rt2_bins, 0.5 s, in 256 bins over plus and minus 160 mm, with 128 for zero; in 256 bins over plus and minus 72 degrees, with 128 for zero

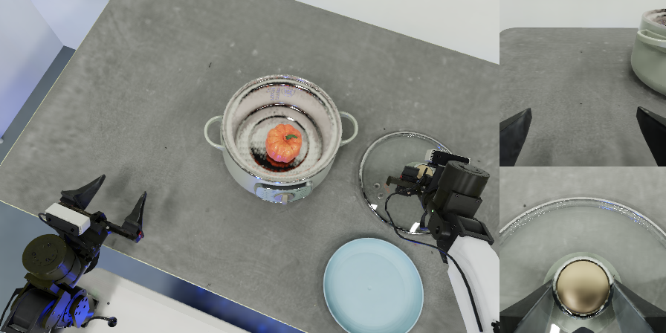R 501 -252 53, 64 7 -76, 10 -100 -1, 45. L 237 297 109, 97 -2 -25, -2 -100 2, 88. Camera 144 -5 802, 31 12 -94, 37 -93 0

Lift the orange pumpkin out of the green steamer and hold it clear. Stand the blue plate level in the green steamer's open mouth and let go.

0 129 128 129 128 127 128 36 128 128 128 128 128 128 0
